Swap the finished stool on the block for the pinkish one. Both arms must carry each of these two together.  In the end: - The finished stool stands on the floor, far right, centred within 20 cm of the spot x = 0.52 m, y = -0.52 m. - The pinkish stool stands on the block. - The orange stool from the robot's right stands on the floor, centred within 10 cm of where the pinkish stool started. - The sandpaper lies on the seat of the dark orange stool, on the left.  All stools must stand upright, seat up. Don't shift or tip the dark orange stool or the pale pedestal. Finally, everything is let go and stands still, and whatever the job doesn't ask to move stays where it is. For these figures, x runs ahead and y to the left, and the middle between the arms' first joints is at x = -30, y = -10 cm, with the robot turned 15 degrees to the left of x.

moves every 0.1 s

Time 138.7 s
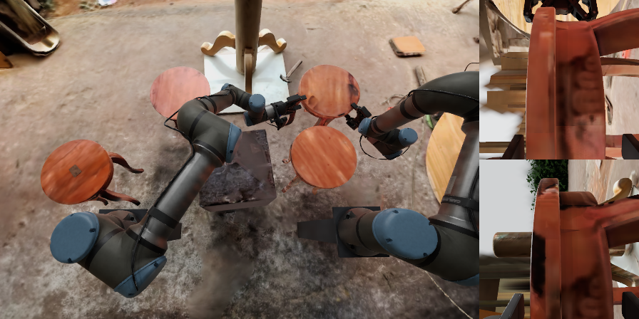C573 R637754401441501581501600499087 L584755411595501531499600499087

R510501485 L484497496
R510500486 L484497496
R510500485 L484498497
R507499491 L489498499
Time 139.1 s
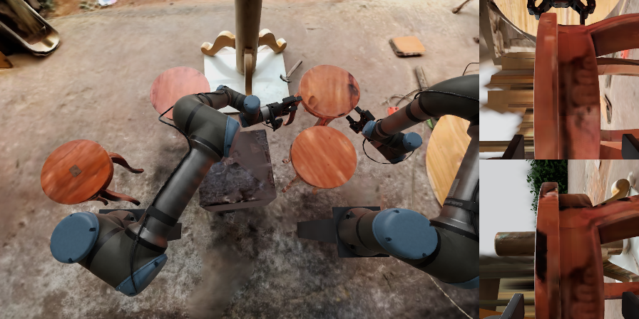C573 R641754396441501581501600499087 L579755409595501531499600499087

R506487491 L489486498
R507473491 L487473497
R511455486 L479455495
R512447484 L477446495
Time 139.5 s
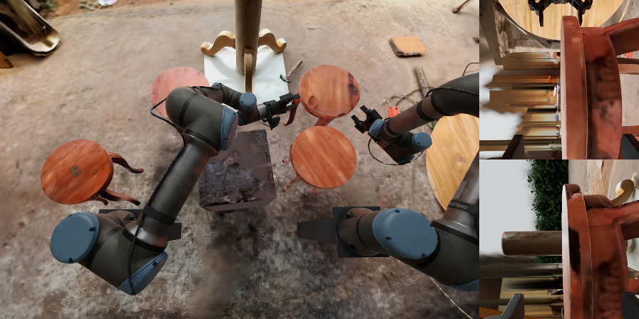C573 R643743392441501581501600499087 L574744407595502531499600499087

R513441483 L476440494
R512441483 L477440494
R509458489 L484461497
R505477493 L492482499
